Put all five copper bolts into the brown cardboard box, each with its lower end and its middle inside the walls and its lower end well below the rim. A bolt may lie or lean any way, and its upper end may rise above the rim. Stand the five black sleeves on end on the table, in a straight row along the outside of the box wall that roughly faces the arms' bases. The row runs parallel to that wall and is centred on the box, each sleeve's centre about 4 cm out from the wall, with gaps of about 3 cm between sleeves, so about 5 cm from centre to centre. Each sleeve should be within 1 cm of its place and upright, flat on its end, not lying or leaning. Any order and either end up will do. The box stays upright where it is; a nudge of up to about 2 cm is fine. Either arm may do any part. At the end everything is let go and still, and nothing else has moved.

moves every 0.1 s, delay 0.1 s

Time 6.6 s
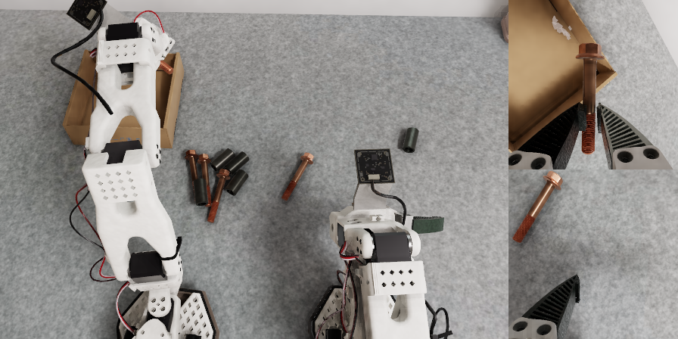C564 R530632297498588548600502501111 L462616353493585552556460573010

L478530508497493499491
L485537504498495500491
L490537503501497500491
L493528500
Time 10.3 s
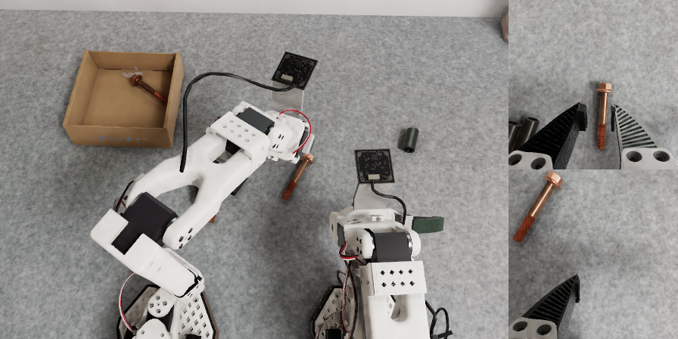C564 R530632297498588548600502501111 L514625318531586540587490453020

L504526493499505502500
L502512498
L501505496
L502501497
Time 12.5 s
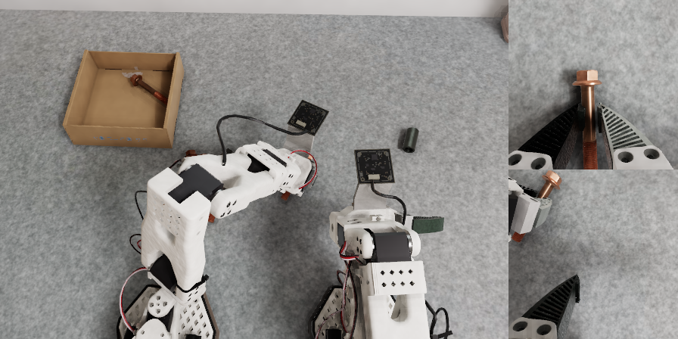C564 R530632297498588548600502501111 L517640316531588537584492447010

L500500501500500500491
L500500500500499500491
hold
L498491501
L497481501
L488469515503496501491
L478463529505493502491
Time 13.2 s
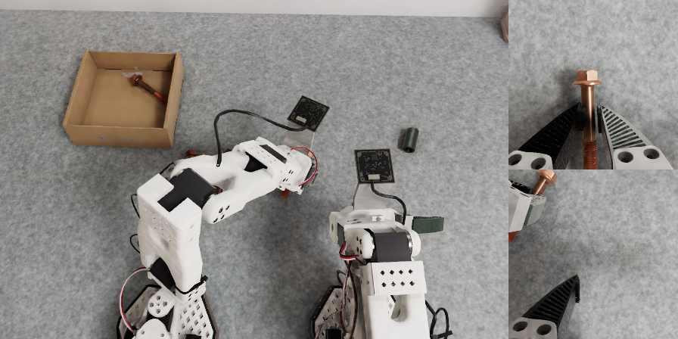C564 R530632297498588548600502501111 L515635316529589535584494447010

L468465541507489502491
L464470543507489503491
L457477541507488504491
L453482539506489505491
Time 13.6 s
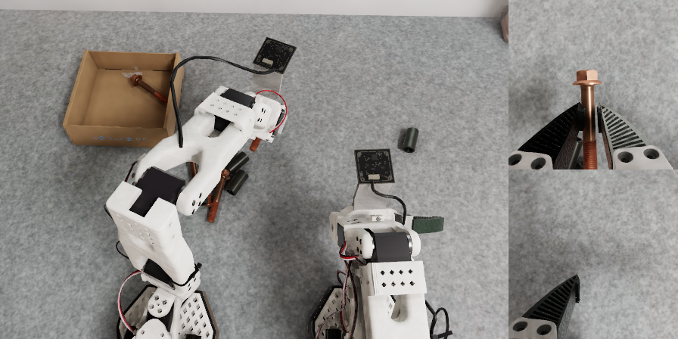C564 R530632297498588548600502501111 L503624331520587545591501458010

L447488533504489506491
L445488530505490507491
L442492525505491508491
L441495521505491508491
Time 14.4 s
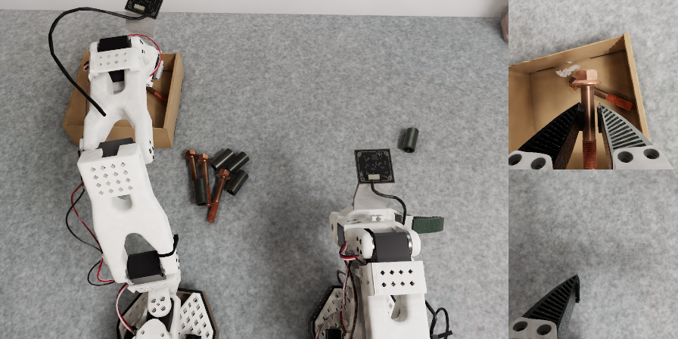C564 R530632297498588548600502501111 L454623350487584552595525483010

L457528501501490503491
L470533501502492502491
L485527501502496501491
L492518501
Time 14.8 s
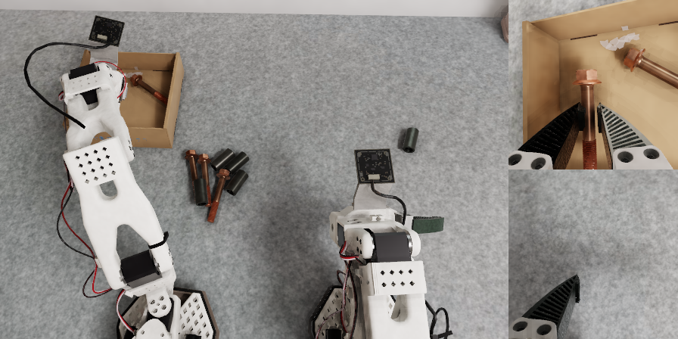C564 R530632297498588548600502501111 L442636350480584550596527492010

L494505502502499501514
L495498501502499501512
L495496501502499501509
L497498500
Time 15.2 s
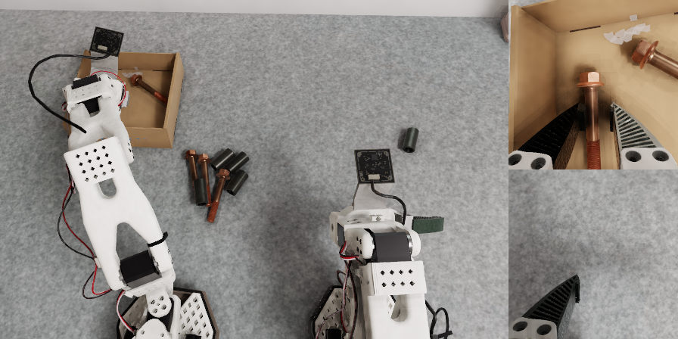C564 R530632297498588548600502501111 L440639350479583551596528494020

L497497501
L497497501
L497498500
L497499499
L498499500
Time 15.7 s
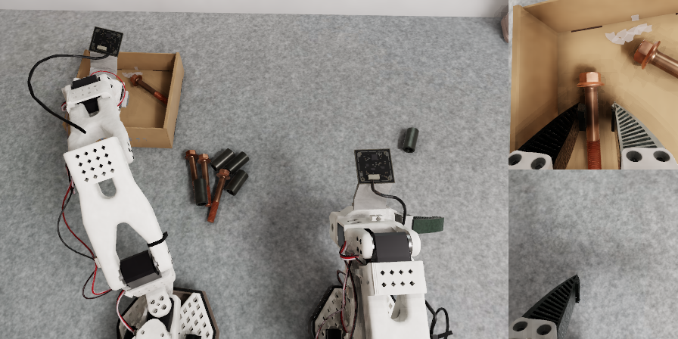C564 R530632297498588548600502501111 L440639350479583551596528494020

L499498501
hold
hold
hold
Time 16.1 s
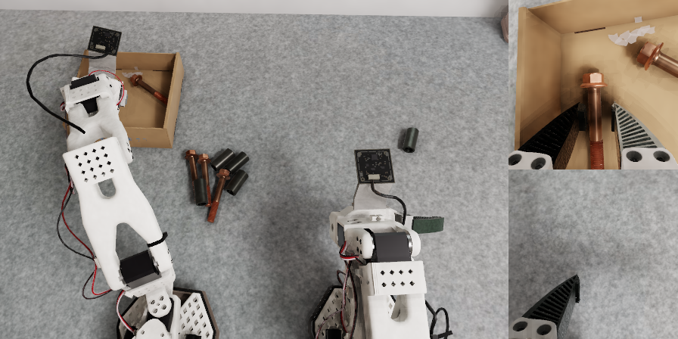C564 R530632297498588548600502501111 L439639351478583552596529494020

hold
L501489498
L502478496
L516468488496499495508
L529465480492498491508
L541471475490496488505
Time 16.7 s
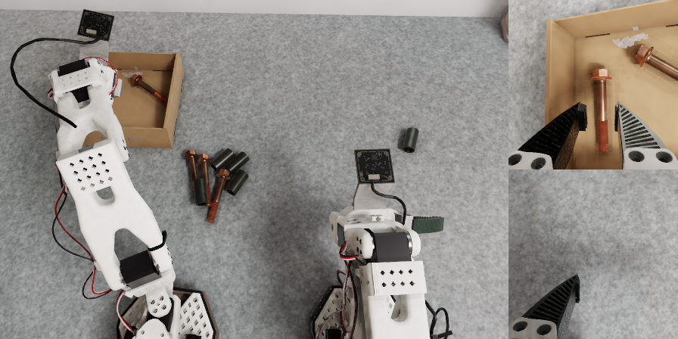C564 R530632297498588548600502501111 L442627347480584550596526496024

L552483470486496485500
L552492463482494486500
L549496459481493488500
L545503453479493490500
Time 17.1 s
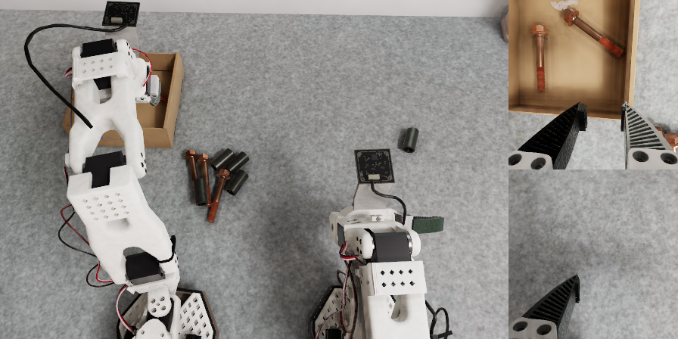C564 R530632297498588548600502501111 L464619332495596528600504503027

L541507450478493494500
L531515453481495497500
L522522458484497499500
L512523474491499500500
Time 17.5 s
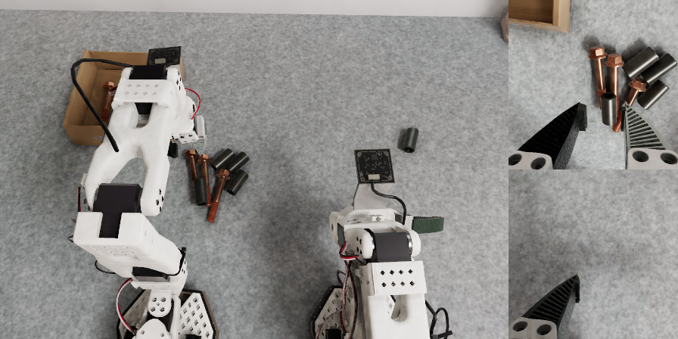C564 R530632297498588548600502501111 L477625312500600500599500511027

L506520489
L502511496
L502504497
L502501498
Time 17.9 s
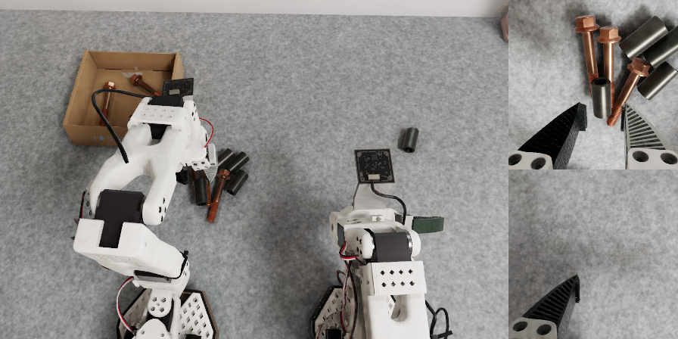C564 R530632297498588548600502501111 L478630310500600500599500510027

L502501498
L501502498
L501501499
hold
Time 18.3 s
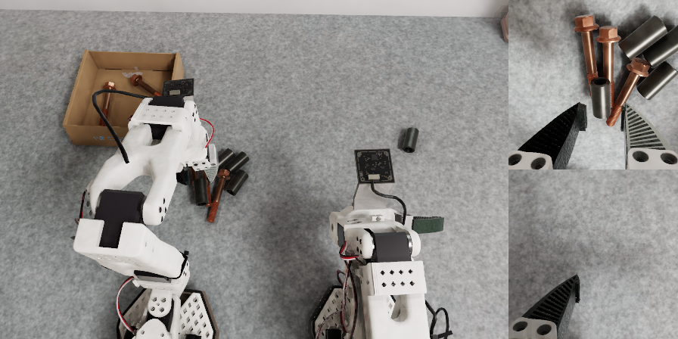C564 R530632297498588548600502501111 L479630310500600500599500510027

L501504498
L501508497
L501516496498500500500
L500521496
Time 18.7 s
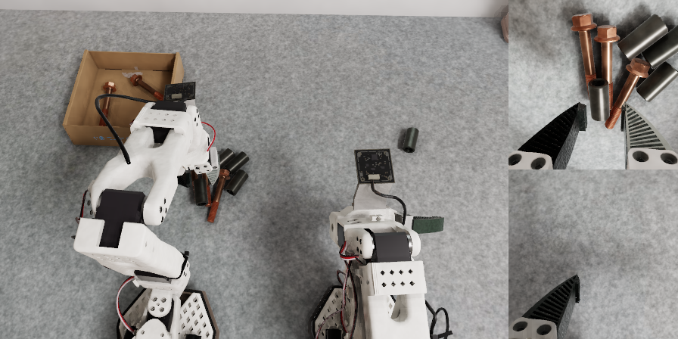C564 R530632297498588548600502501111 L479633310500600500599500510027

L500518497
L500513498
L501506499499500500496
L502502499
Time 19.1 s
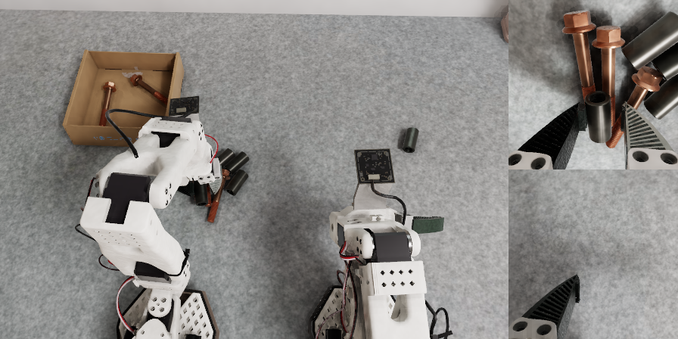C564 R530632297498588548600502501111 L479638309500600499599500510026

L502501499499501500482
L501501500500501500484
L500501500500501500490
L500500500500500500492
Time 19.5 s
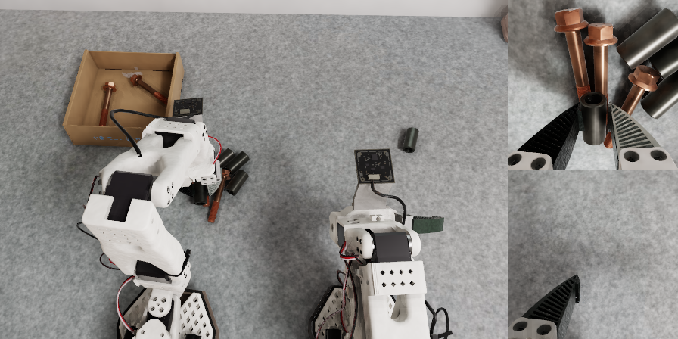C564 R530632297498588548600502501111 L480639309500600499600500509017

L500500500500500500492
L500500500500500500492
L498492501501499500490
L497484503503498500490
L484481515517493499490
L471481525530487500490
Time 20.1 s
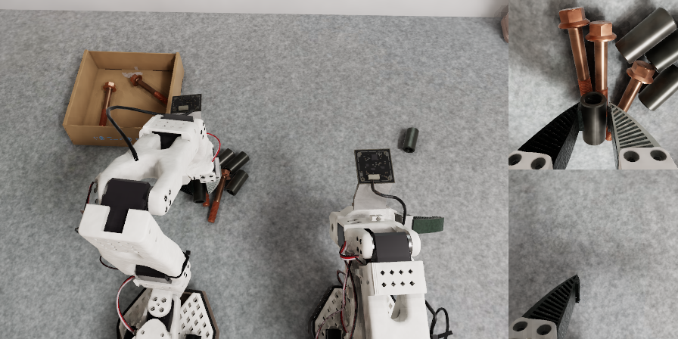C564 R530632297498588548600502501111 L478634312501600509599498513017

L463486524534485503490
L461490521534485506490
L459493515530485508490
L460494512528486511490
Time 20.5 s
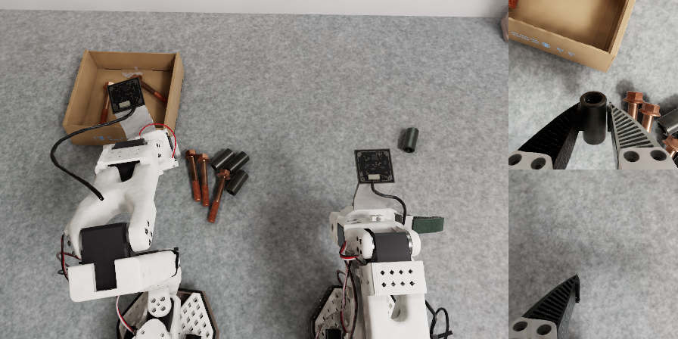C564 R530632297498588548600502501111 L461629322487582555594493533017

L461495508525487512490
L462498504521488512490
L462500501519488513490
L462501499517487513490
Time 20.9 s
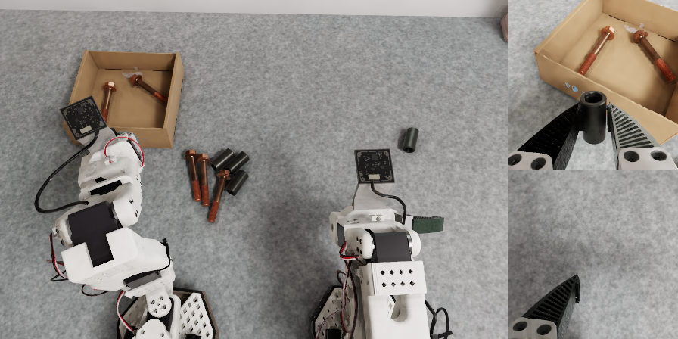C564 R530632297498588548600502501111 L447626326465555575589494546017

L459503497516486514490
L456504496516486516490
L458509496513487515490
L461515496509488512490
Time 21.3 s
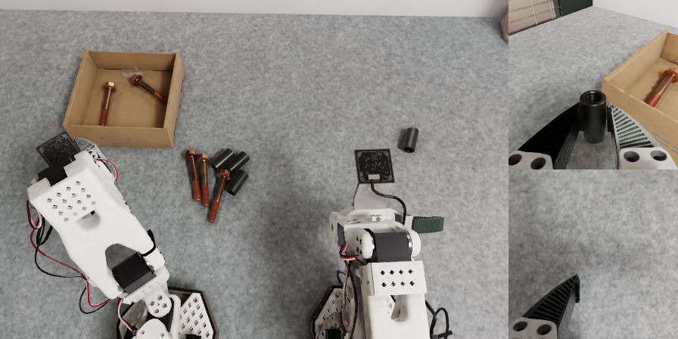C564 R530632297498588548600502501111 L428629324439525575577499563017

L473515499505492507490
L485513501502496503490
L494506502
L496499500
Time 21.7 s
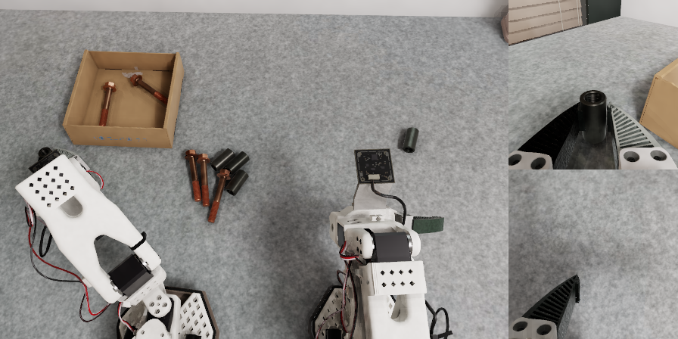C564 R530632297498588548600502501111 L421635324433519572573500568017

L497498500
L497498500
L497498499
L497498499
hold
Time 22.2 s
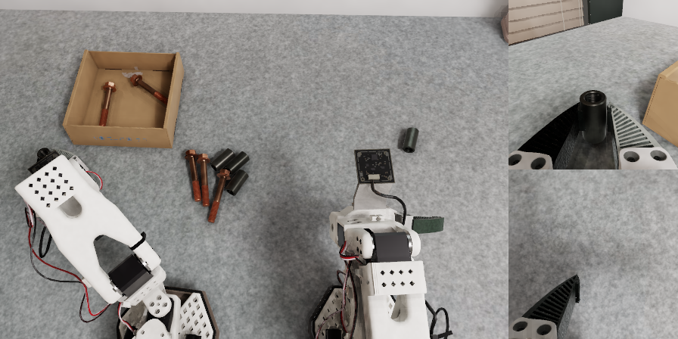C564 R530632297498588548600502501111 L421635324433519571573500569017

hold
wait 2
L499502501
L497505502501499499490
L497505501500499499514
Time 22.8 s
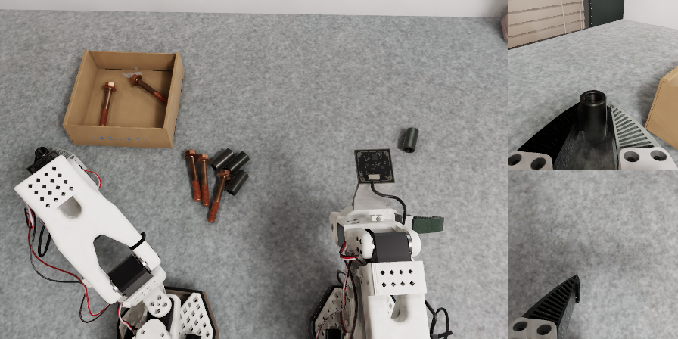C564 R530632297498588548600502501111 L420635324432517572573500569017

L499502500
L500501499500499499511
L499502498
L504495494
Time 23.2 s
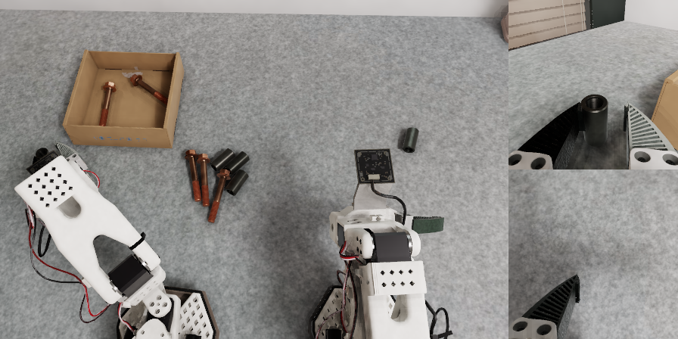C564 R530632297498588548600502501111 L419635325432516571572500569029

L509489490
L512478490498501496490
L514470492496501494490
L518474496493503490493
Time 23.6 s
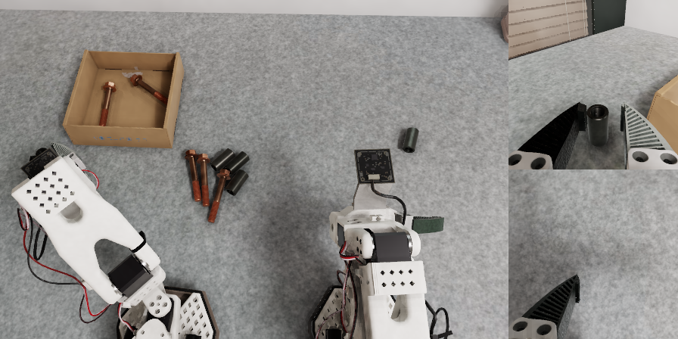C564 R530632297498588548600502501111 L422625321432520571572500569021

L522481499490505486500
L524487503488507485500
L523490504488507485500
L526493505487508484500
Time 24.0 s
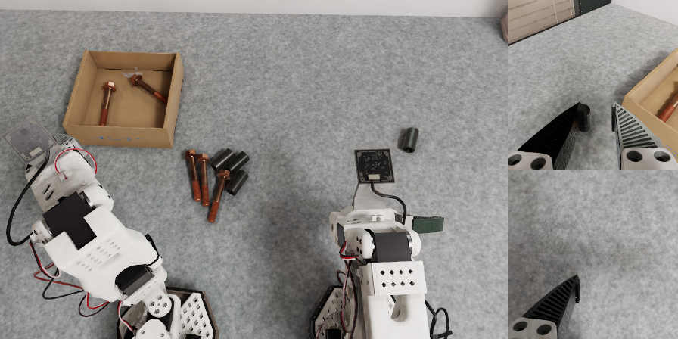C564 R530632297498588548600502501111 L431620321444546569576497564020

L528494506485509484500
L533494508483511484500
L538496507481512484500
L544499505478515485500
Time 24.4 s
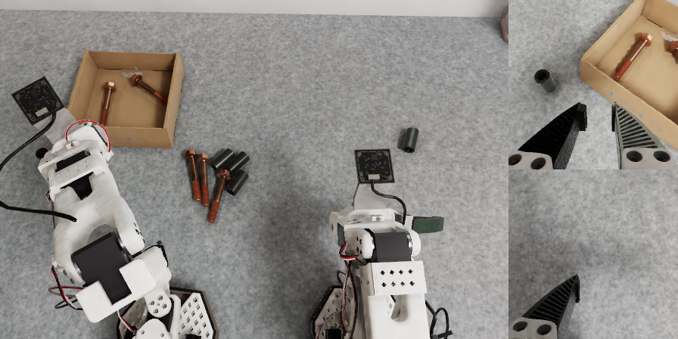C564 R530632297498588548600502501111 L445619322469576558584494554020

L548503503475517486500
L552511498474518489500
L553515493474519492500
L545521490478518495500
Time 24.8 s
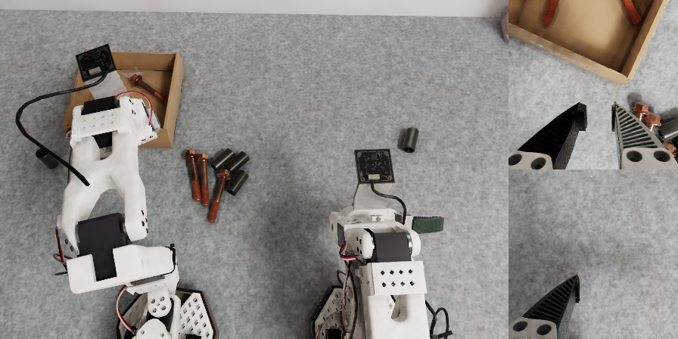C564 R530632297498588548600502501111 L463622322493594534594495534020

L536525490484515498500
L522523491491508499500
L511518495497504500500
L504511496
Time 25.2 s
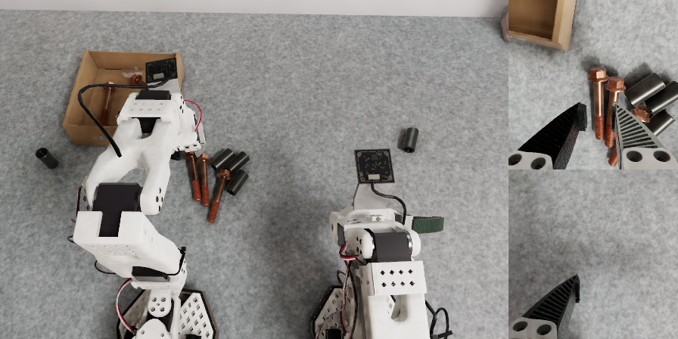C564 R530632297498588548600502501111 L476631320500598518599497517020

L502505497
L501502498
L502502498
L502502498
L502502498
L501501498
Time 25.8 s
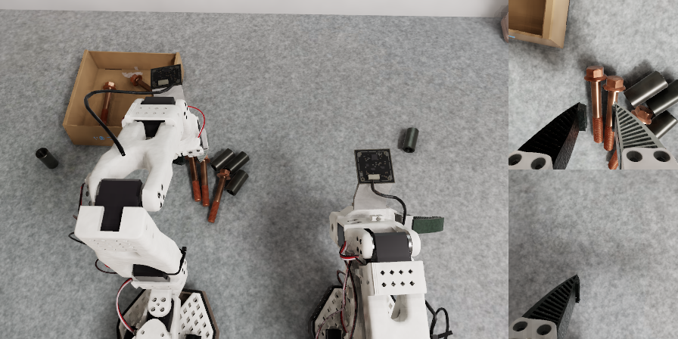C564 R530632297498588548600502501111 L476632319500599517599497516020

hold
hold
hold
L501504499497500500494
L502508498495500500494
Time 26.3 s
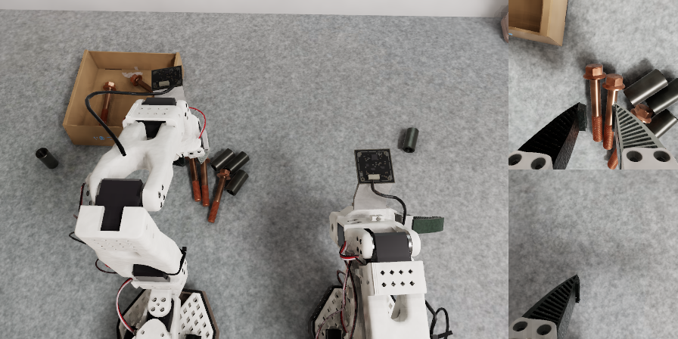C564 R530632297498588548600502501111 L476633318500599514599497517018

L501515499494499500500
L501519501495499500500
L501516501
L501512501
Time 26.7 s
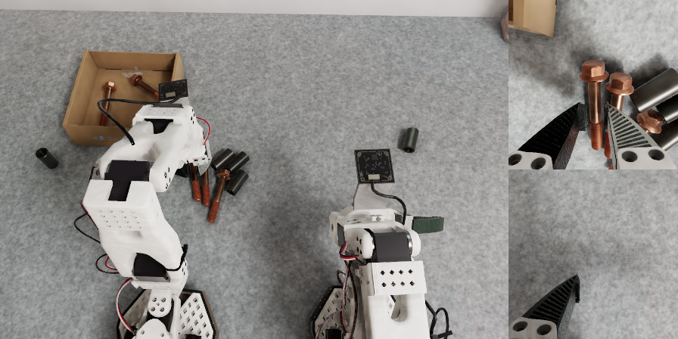C564 R530632297498588548600502501111 L477640317500600506598499518015

L501506501500501500495
L502502500499501500495
L501500501500501500487
L500500500500500500489
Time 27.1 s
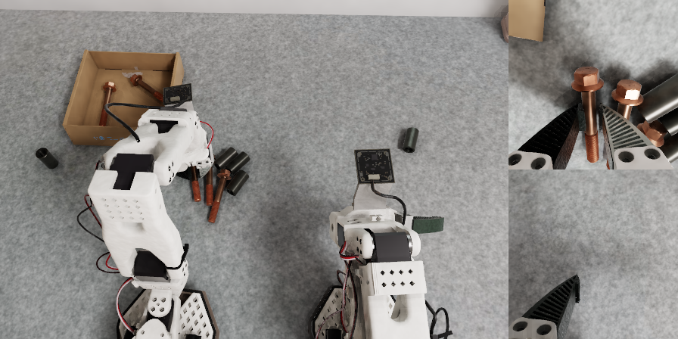C564 R530632297498588548600502501111 L477641318500600506599499517010

L500500500500500500491
L500500500500500500491
L500500500500500500491
hold
L499490501
L499481501
L494466516508496500491
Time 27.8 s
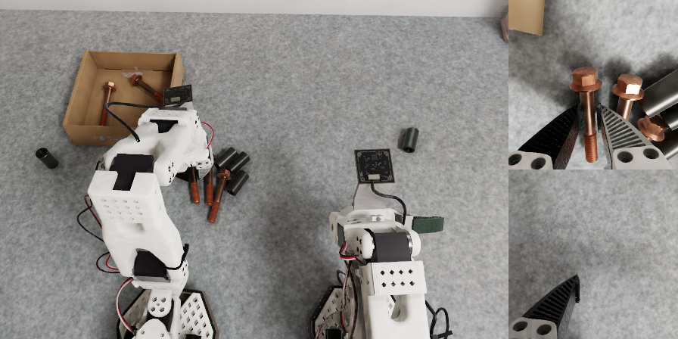C564 R530632297498588548600502501111 L477639316500600503599499517010

L488456528514492499491
L480455536521488500491
L475458540526486500491
L469464541529484501491
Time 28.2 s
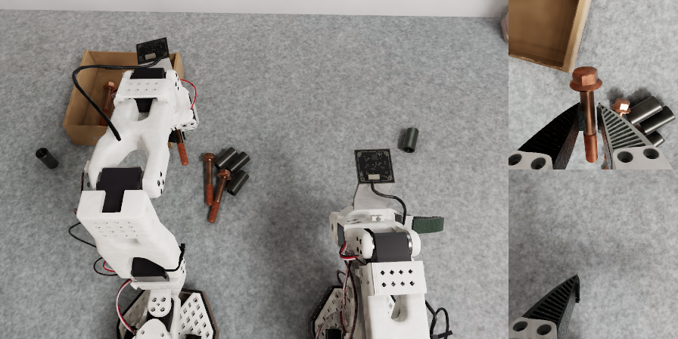C564 R530632297498588548600502501111 L472624328499597524596494527010

L464470541530483502491
L469485531513486500491
L476499521495488497491
L483513514489492496491
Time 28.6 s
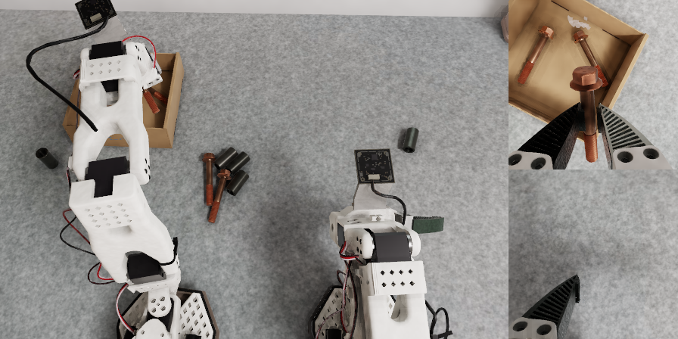C564 R530632297498588548600502501111 L459617343492590542588487546010

L486521511490494497491
L491533508493496498491
L493539507498497499491
L495531504
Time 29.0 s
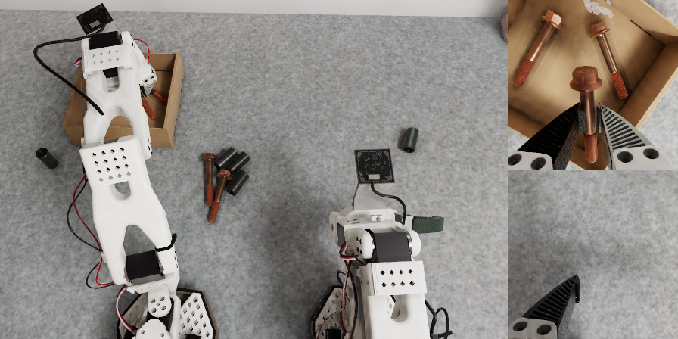C564 R530632297498588548600502501111 L456629346493595530585490552010

L496521502
L496509501501499500514
L496501500501499500512
L496498501501499500509
